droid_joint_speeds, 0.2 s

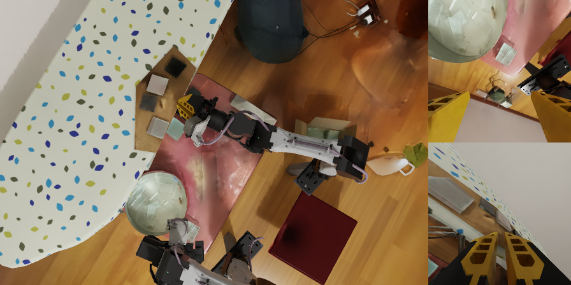R joints 27 93 70 23 10 -48, 473 -14 341, 95 31 0, 21 -65 73, 9. L joints 21 76 70 -85 0 67, 187 307 166, -2 0 -100, -71 -71 2, 93. Camera 272 81 1304, 6 -8 -99, -72 -69 1

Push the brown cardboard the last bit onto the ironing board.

[0.13, -0.07, -0.09, 0.03, 0.15, 0.00, 0.90, 0.00, 0.00, 0.00, 0.00, 0.00, 0.00, 0.01]
